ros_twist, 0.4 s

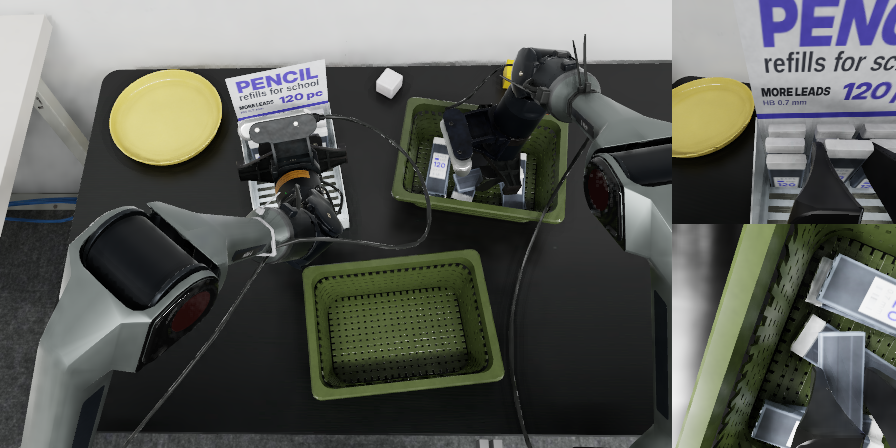R 448 -197 26, -8 17 -98, 99 14 -5, 31. L 473 85 119, 88 15 -45, 16 -99 -2, 31. Camera -3 0 847, 42 2 -91, -2 -100 -4

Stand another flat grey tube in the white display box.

right_twist: {linear: {x: -0.002, y: 0.021, z: 0.152}, angular: {x: 0.11, y: 0.00, z: -0.17}}
right_gripper: {position: 0.021}
left_twist: {linear: {x: -0.005, y: -0.002, z: 0.004}, angular: {x: 0.00, y: -0.01, z: 0.00}}
left_gripper: {position: 0.046}
